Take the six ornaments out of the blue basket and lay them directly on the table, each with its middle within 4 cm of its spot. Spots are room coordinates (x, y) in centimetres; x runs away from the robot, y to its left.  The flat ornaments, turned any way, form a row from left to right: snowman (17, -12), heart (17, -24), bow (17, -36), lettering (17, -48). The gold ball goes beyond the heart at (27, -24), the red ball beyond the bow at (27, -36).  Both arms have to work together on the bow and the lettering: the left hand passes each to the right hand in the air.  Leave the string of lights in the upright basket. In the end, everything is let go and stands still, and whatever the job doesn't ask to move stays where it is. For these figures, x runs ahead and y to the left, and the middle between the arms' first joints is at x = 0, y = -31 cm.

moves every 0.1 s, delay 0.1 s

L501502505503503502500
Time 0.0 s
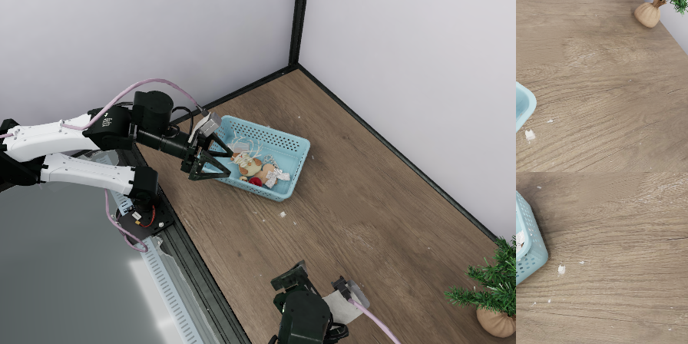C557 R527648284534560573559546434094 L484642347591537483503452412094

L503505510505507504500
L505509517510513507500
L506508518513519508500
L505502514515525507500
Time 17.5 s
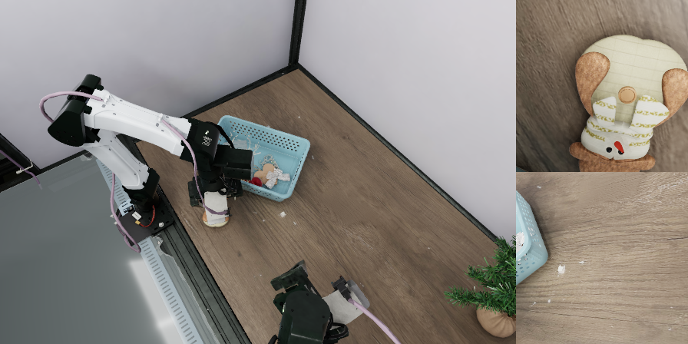C557 R527648284534560573559546434094 L473684345502600497403501474087

L500468519496468509500
L505478523496469509500
L512488527495470508500
L517493529495471506500
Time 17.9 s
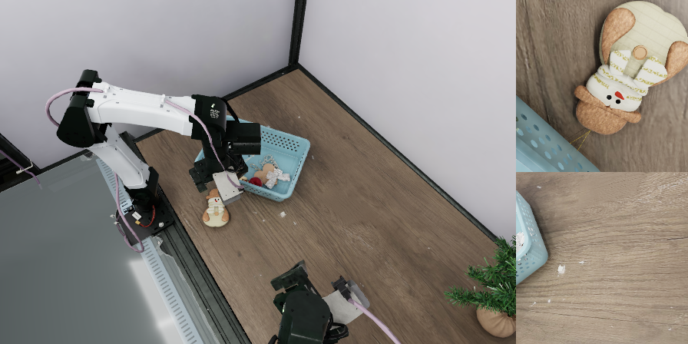C557 R527648284534560573559546434094 L476676353497600495416495446087

L514494520496479503500
L516497520496481502500
L519498521496481501500
L520498522496481501500
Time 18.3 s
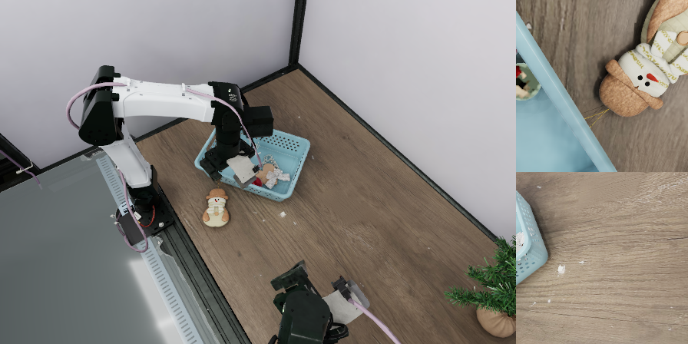C557 R527648284534560573559546434094 L480677362493599492430489429087

L520501523497481501500
L519499518498484500500
L519497516498486498500
L518497514498487498500
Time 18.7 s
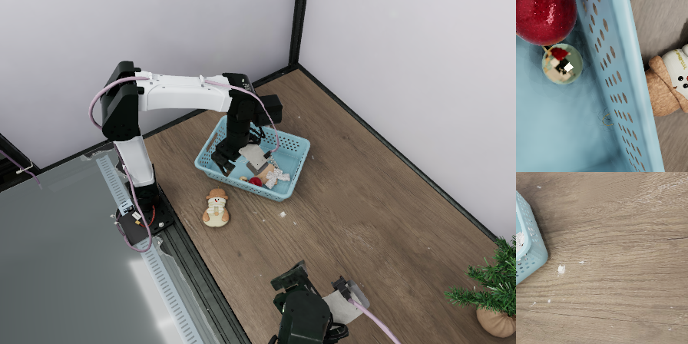C557 R527648284534560573559546434094 L484679371490599490443486419087

L515497511498489498500
L515496508498491498500
L514495506498492498500
L513495505498492497500
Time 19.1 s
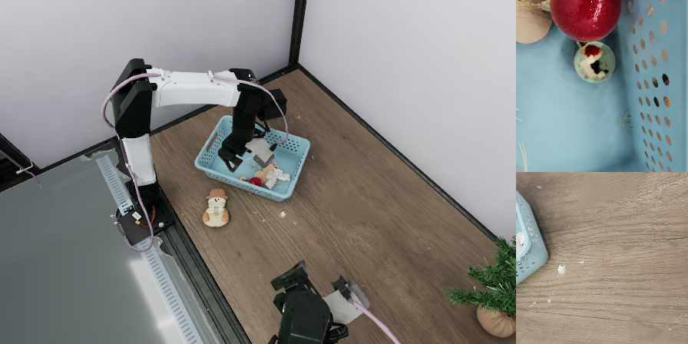C557 R527648284534560573559546434094 L487680375490599488451485414087

L512495505498492497500
L511495505498492498500
L512495505498493498500
L510494502499495498500
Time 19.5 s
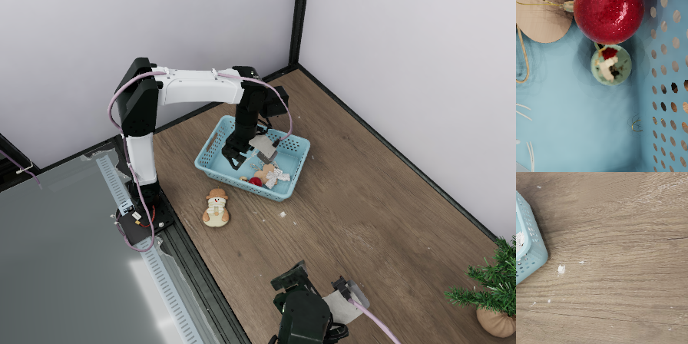C557 R527648284534560573559546434094 L489681378491599487455485412087

L507494499499496498500
L506492498499497497500
L506492498499497497500
L506492497499497497500
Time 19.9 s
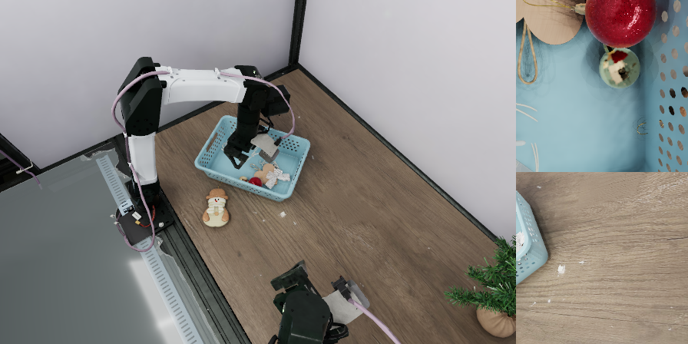C557 R527648284534560573559546434094 L490681378491599487457484411087

L506492497499497497500
L506492498499497497500
L506492498499497497500
L506492497499498497500
L506492498499498497500
L506492498499497497500
L506492498499497497500
L506492498499498497500
L506492498499498497500
L506492497499498497500
L506492497499498497500
L506492497499498497500
L506492497499498497500
L506492498499498497500
L506493498499498497500
L504494498
L502496498
L502496498
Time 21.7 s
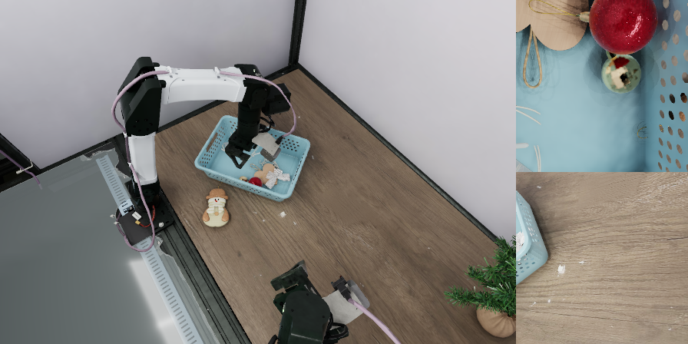C557 R527648284534560573559546434094 L491680378492599487458485411087

L501496498
L502496498
L501498498499499499495
L501500497499499499495
L500502497499499499490
L500504497499499499490
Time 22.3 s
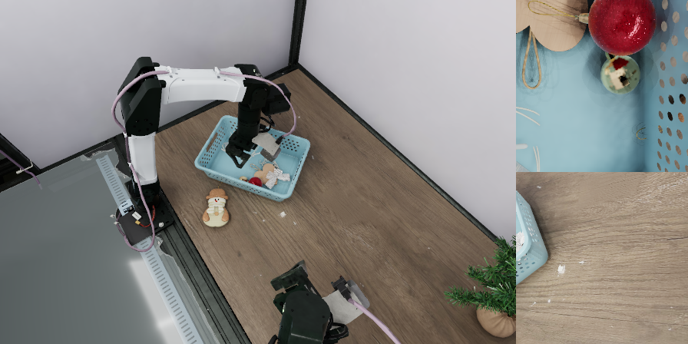C557 R527648284534560573559546434094 L491680378493599486458485411082

L497515494499499500490
L494526490499499500490
L492537487499499500490
L495537487500499498490
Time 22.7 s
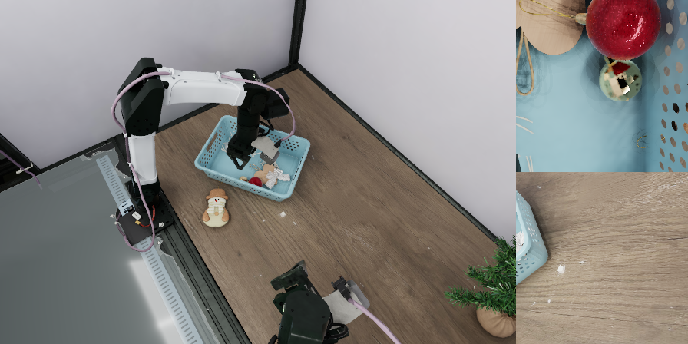C557 R527648284534560573559546434094 L489686378491599485459483410068

L500532489501500496490
L505519492501500495490
L506515494501500495490
L505514495501500496490
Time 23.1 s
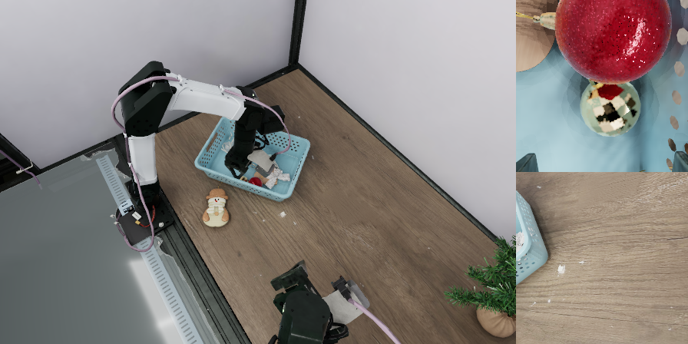C557 R527648284534560573559546434094 L487696375491598485459483410053

L501516494500500498490
L499516493500500499492
L500511494
L499511494
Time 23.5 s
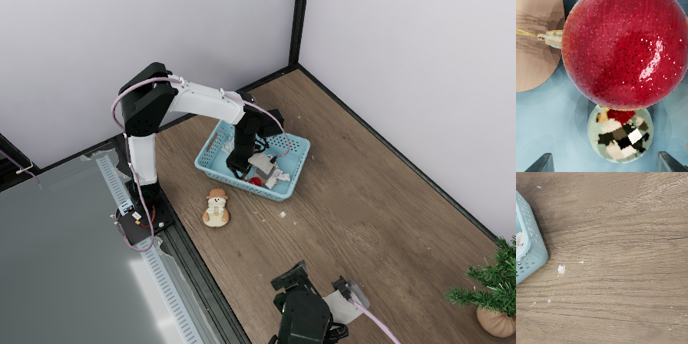C557 R527648284534560573559546434094 L488699375493599486459485410042

L499511494
L497514493
L496515493
L496516493
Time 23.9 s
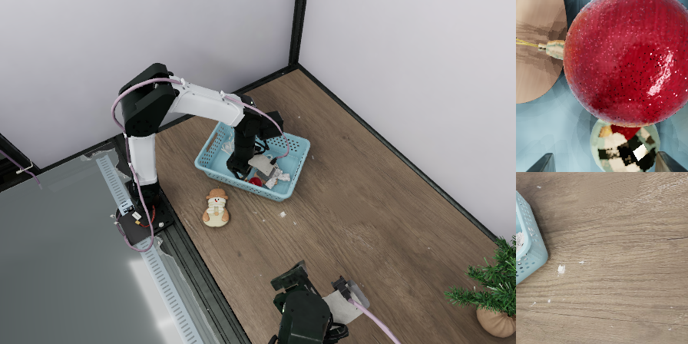C557 R527648284534560573559546434094 L488701375494599487459486410041

L497513493
L497509494
L497507494
L496506494
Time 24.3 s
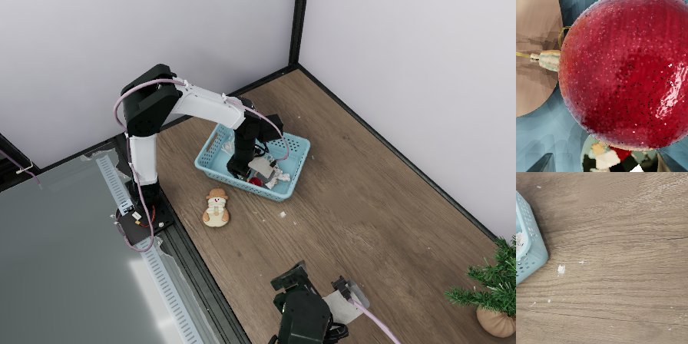C557 R527648284534560573559546434094 L488703375494599487459486410041

L496506494
L495506494
L495506493
L495506493
L495506493
L495506493
L495506493
L496505494
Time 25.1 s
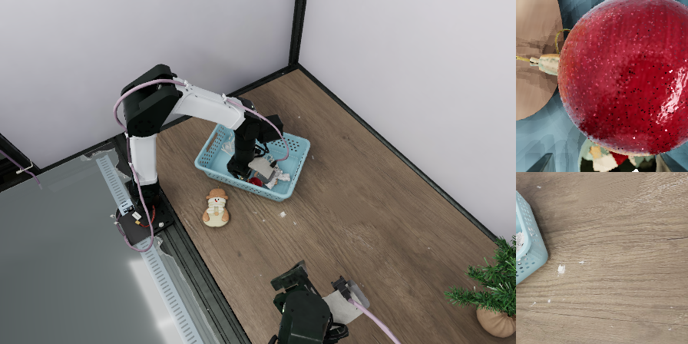C557 R527648284534560573559546434094 L488704374494599487459486410041

L497503497
hold
hold
hold
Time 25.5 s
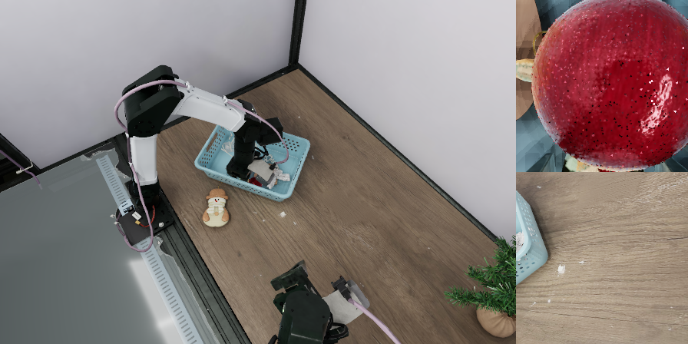C557 R527648284534560573559546434094 L488704373493599486459485410041

L499500500499500500494
L499500500500500500494
L500500500500500500488
L500500500500500500488
L500500501500500500488
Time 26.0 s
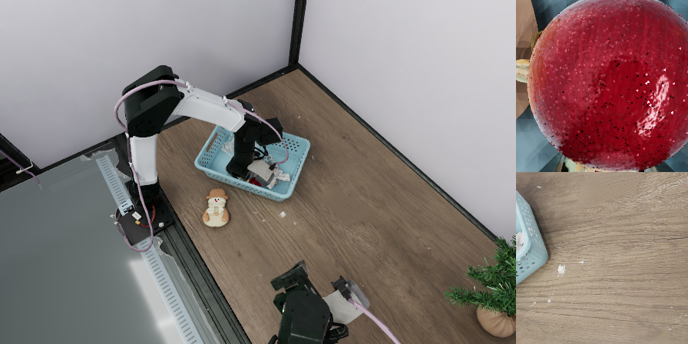C557 R527648284534560573559546434094 L487705373493599486459484410033

L500500501500500500488
L500500501500500500494
L500500501500500499494
L500500501500500500494
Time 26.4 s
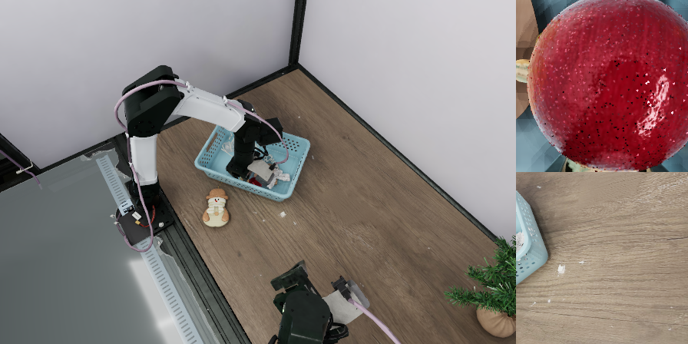C557 R527648284534560573559546434094 L487705373493599486459484410029

L500500500500500500504
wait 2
L506488505
L512477510500499499500
L515460512502492496500
L515446512504486492500
L507439510505479491500
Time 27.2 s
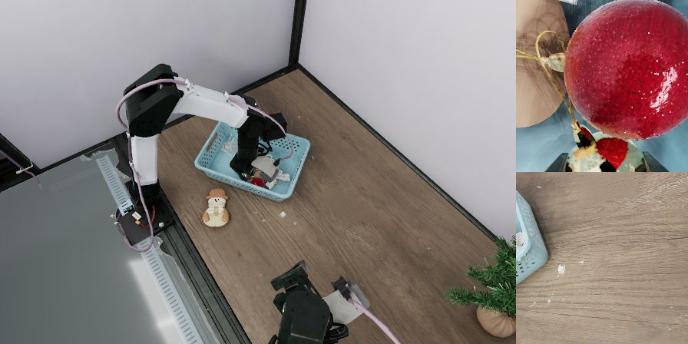C557 R527648284534560573559546434094 L491700374495599487461486409029

L503432508505475489500
L505436502506473487500
L506445495506472487500
L507460485506471489500
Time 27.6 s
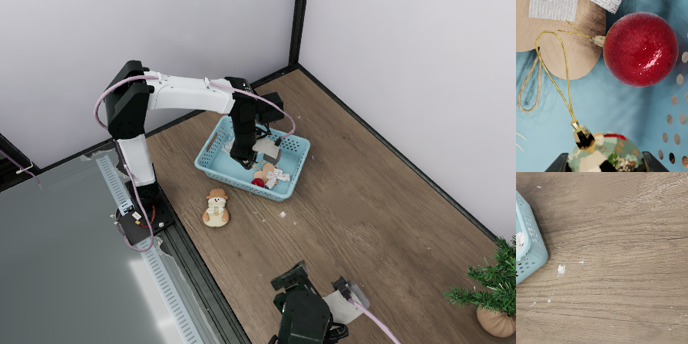C557 R527648284534560573559546434094 L493684376507599491480493402029

L509470477507471489500
L512481469508471488500
L512489467508470487500
L515495467509469486500
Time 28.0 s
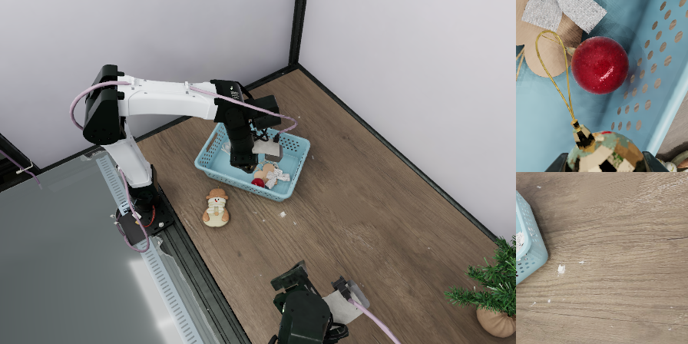C557 R527648284534560573559546434094 L494678365516599498502497400029

L519497469509469485500
L519496479508473485500
L519498481508472484500
L520500480508471483500
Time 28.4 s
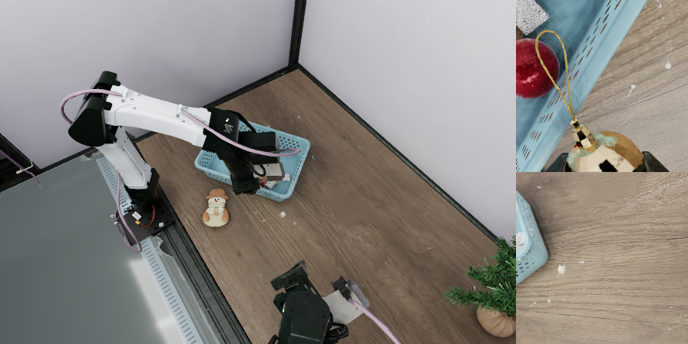C557 R527648284534560573559546434094 L496680351521597507522502402029

L519499486508475485500
L520504484508475485500
L521511487508472485500
L522521492509469483500
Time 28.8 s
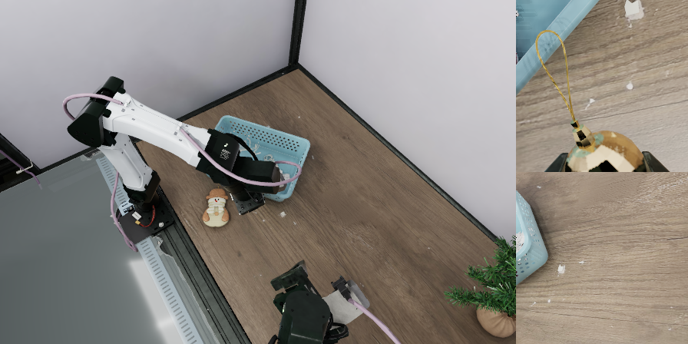C557 R527648284534560573559546434094 L499683343527595517541504409029

L522528494510469482500
L521529506509470482500
L522524513508473482500
L521517516507478483500
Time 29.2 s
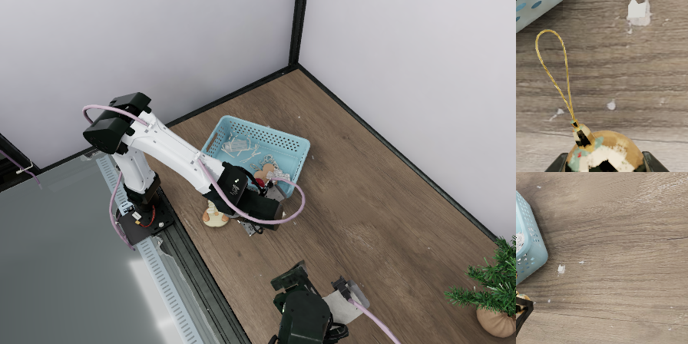C557 R527648284534560573559546434094 L501694339528591530561508421029

L520511514507483484500
L518503512506488486500
L515502511506491489500
L513501511505494491500
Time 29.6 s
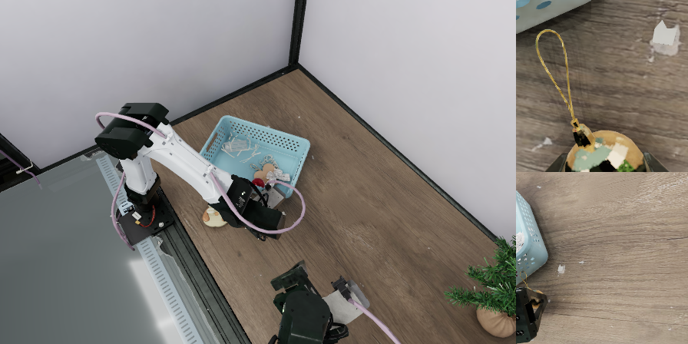C557 R527648284534560573559546434094 L503701341530588537573504432029

L511502510505495492500
L510503510505496493500
L509502509506497494500
L510502509506497494500
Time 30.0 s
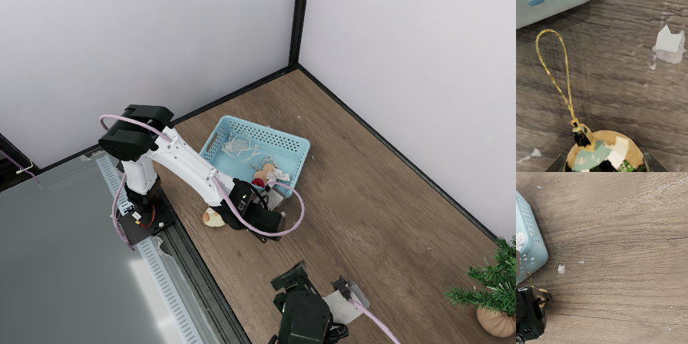C557 R527648284534560573559546434094 L504704341531587538575503434029

L510502510506497494500
L509500510506497494500
L508497509505497494500
L506497509505498496500
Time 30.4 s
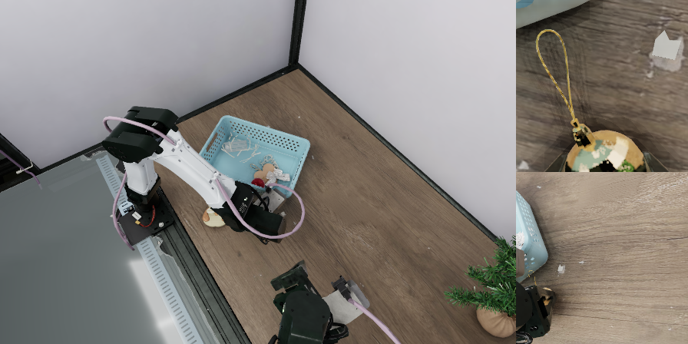C557 R527648284534560573559546434094 L506705342532586539576502435029

L505498508505498496500
L504498508505498497500
L504498508505498497500
L504498508505498497500
L504498508505498497500
L504498508505498497500
L504498508505498497500
L504497508505498497500
L503498507504499498500
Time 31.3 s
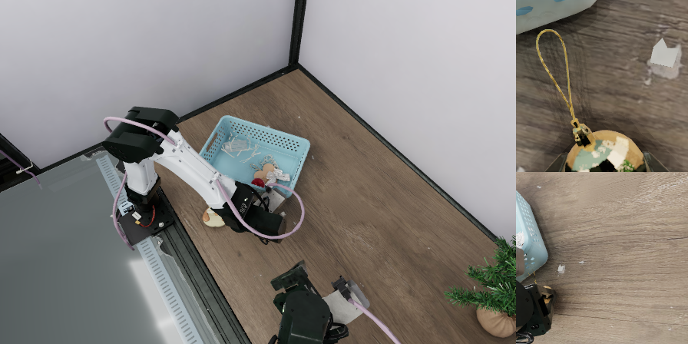C557 R527648284534560573559546434094 L506705342533585541576501435029

L502498506503499498500
L501498505
L501498505
L501498504
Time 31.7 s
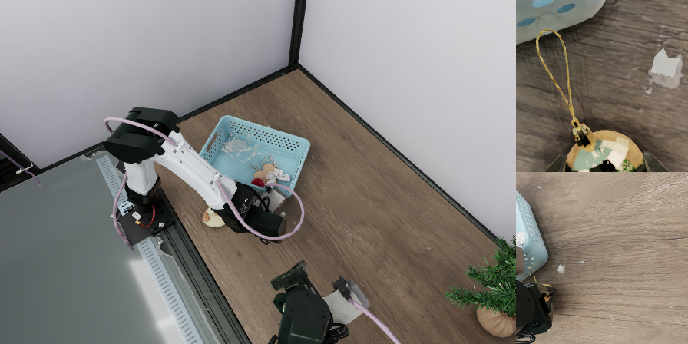C557 R527648284534560573559546434094 L507705343534584542577501436029

L501498504
L500498504502500499531
L500498504502500500531
L501498504502499499522
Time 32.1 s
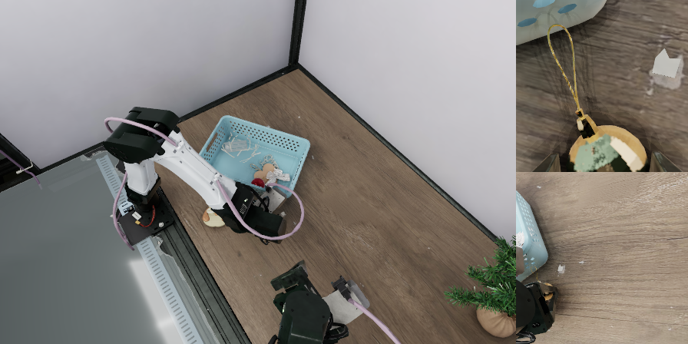C557 R527648284534560573559546434094 L506705343534584542577501436047

L502496503
L502496503
L502497503
L502496503
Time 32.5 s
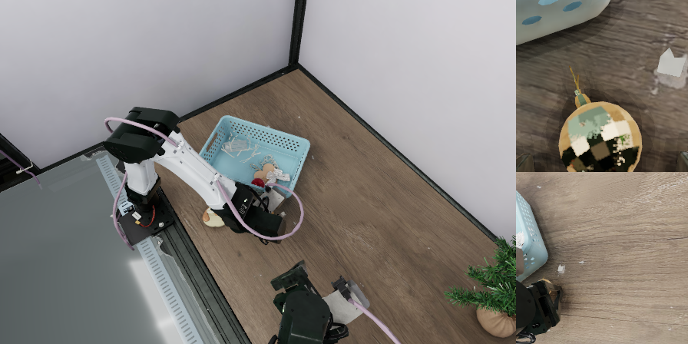C557 R527648284534560573559546434094 L506706343534584542577501436058

L502496503
L502497503
L499486499
L496476495
L492460491498499501500
L491444487494497503500
L493431487487495504500
L491428489482493507500
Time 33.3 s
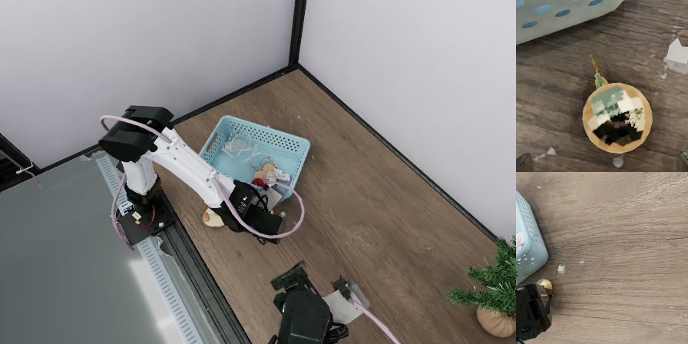C557 R527648284534560573559546434094 L504699342530586542578503438058

L484442505480493511500
L479454520479492515500
L478467534479492516500
L481472536479495515500
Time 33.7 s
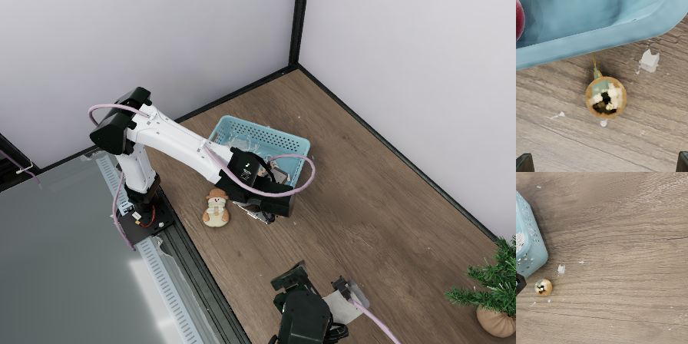C557 R527648284534560573559546434094 L504684344520594529584499446058

L486476525482499510500
L489478524482501508500
L491480524482502507500
L494481526483502507500
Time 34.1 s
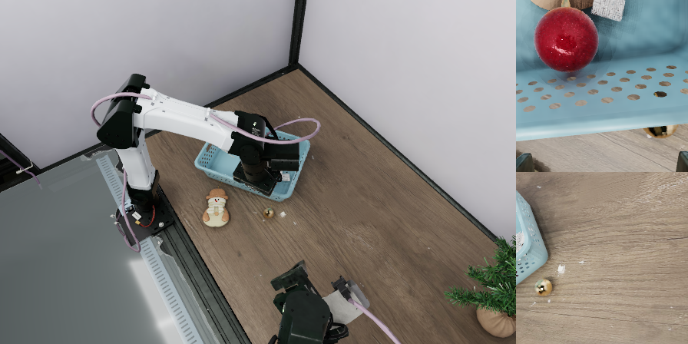C557 R527648284534560573559546434094 L500680356507599514589501454058

L495486527484501507500
L494492519486503507500
L494493512487504506500
L496491509488503504500
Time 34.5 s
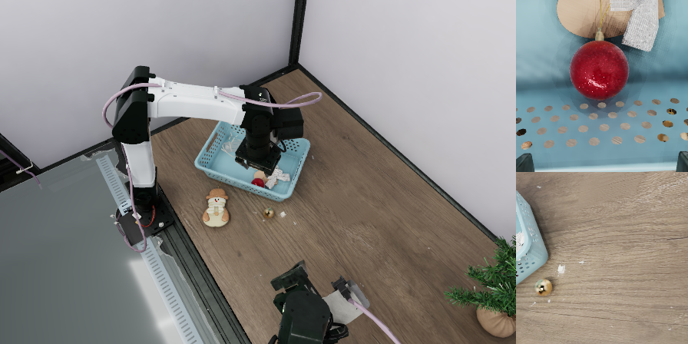C557 R527648284534560573559546434094 L499679366499600501591501458058

L498489507490503502500
L499489504492503501500
L498492502493502501500
L499495501493502501500
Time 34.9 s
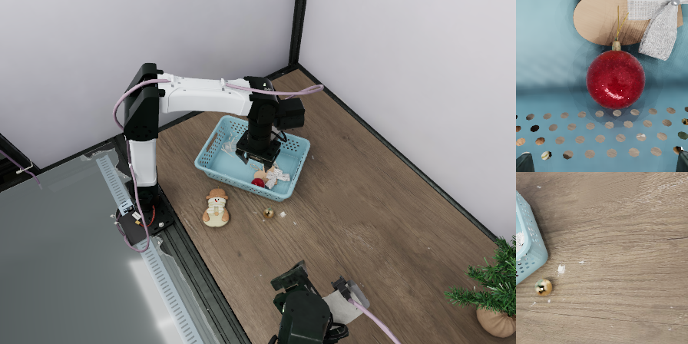C557 R527648284534560573559546434094 L498679370495600495591502459058

L499497501493501501500
L500497502493501500500
L501496502493501500500
L502493500494501499500
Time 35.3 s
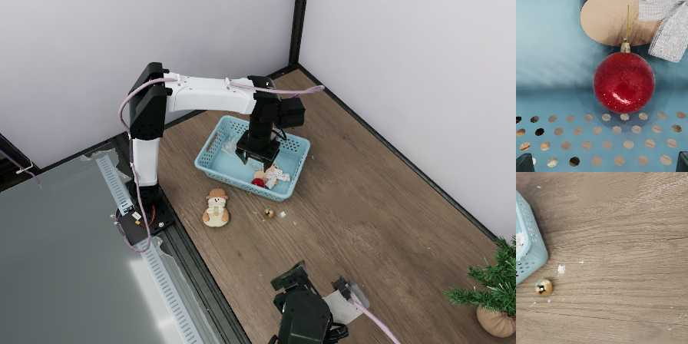C557 R527648284534560573559546434094 L498681371492599490591503459058

L502491499496501499500
L502490498497502498500
L502489498497502498500
L502489498497502498500
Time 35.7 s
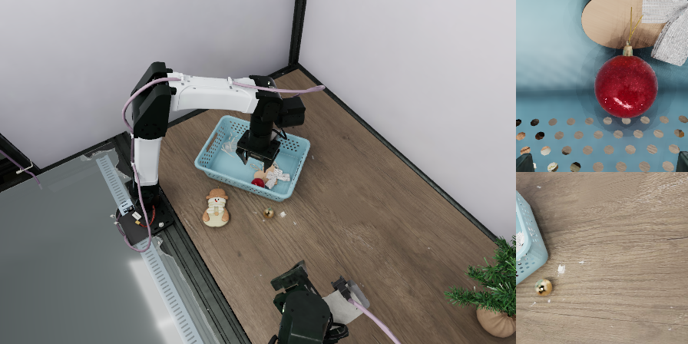C557 R527648284534560573559546434094 L498682371491599488591503460058

L502489498497502498500
L501489498497502498500
L501489498497501498500
L501490498497501498500
L502501496496501498500
L504513494495501499500
L504527492493501500500
L504536490492501501500
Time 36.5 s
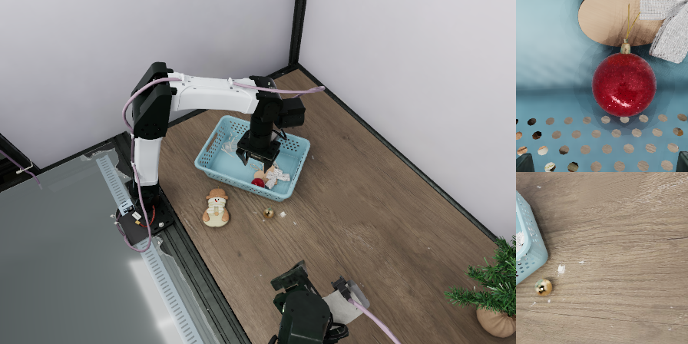C557 R527648284534560573559546434094 L498684371491599487591503459058

L505535490493501500500
L507520492495501497500
L507513493496502496500
L506510493497502496500
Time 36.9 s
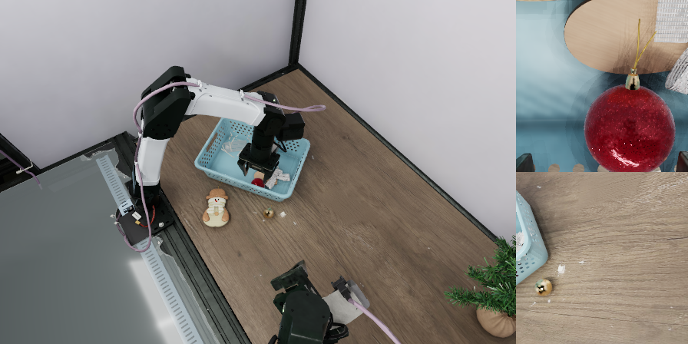C557 R527648284534560573559546434094 L498695369488598483591504460058

L504512492496502497500
L502512492496501498500
L502507493497501498500
L503505493497501498500
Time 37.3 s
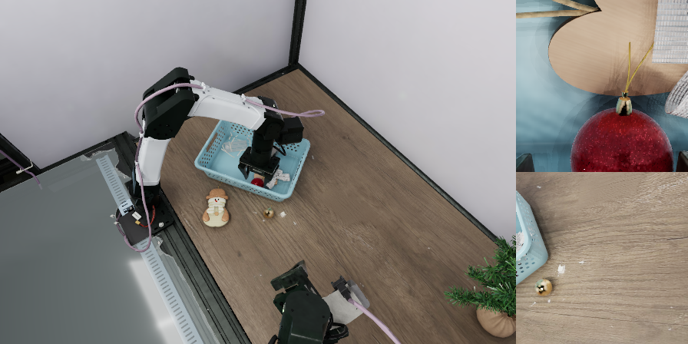C557 R527648284534560573559546434094 L498699369489598482592503460058

L503504493497501498500
L502505492497501498500
L500507492497501499500
L500507492497501499500
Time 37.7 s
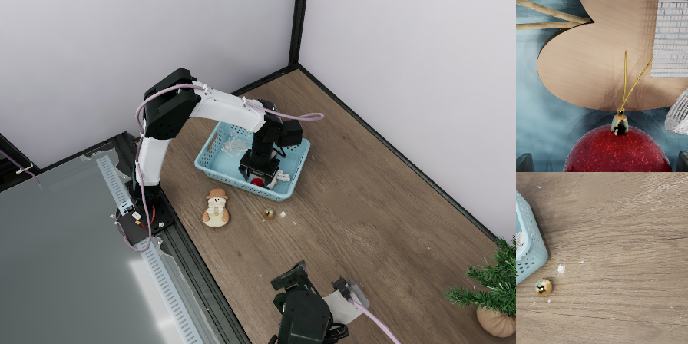C557 R527648284534560573559546434094 L498702369490598482591502460058

L502503493497501499500
L502500493497501499500
L502498493497501499500
L501497493497501499500
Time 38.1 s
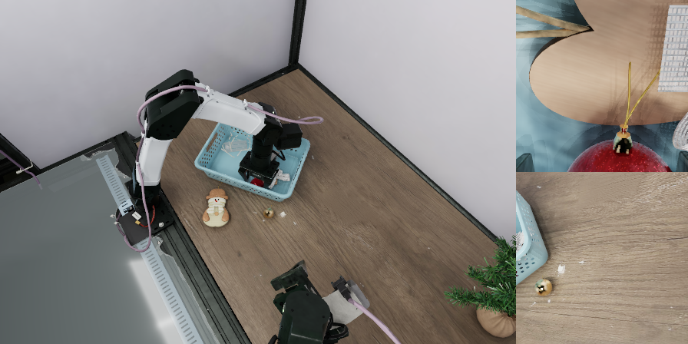C557 R527648284534560573559546434094 L498704369490598482591502459058

L501497493497501499500
L501497493497501499500
L500497493497501499500
L500496493497501499500
L500496493497500500500
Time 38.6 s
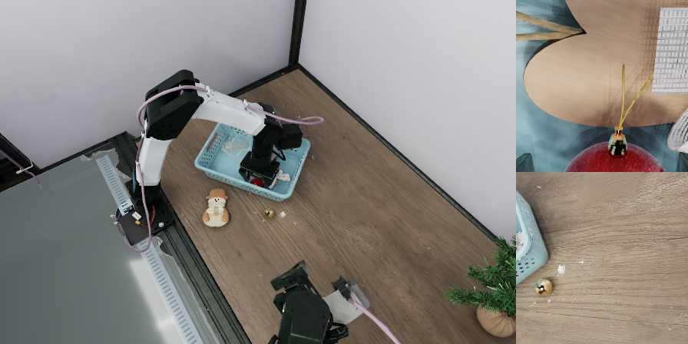C557 R527648284534560573559546434094 L498704369490598482591501459058

L500496494497500499500
L500496494497500499500
L500496494497501499500
L501495494497501499500
L501495494497501499500
L501495494497501499500
L501495494497501499500
L501495494497501499500
L500495494
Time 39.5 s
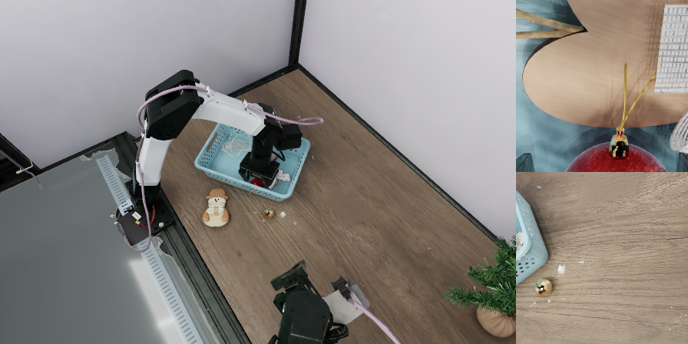C557 R527648284534560573559546434094 L498704368490598482591501459058

L500495495
L500496497
L499496498
L499496499
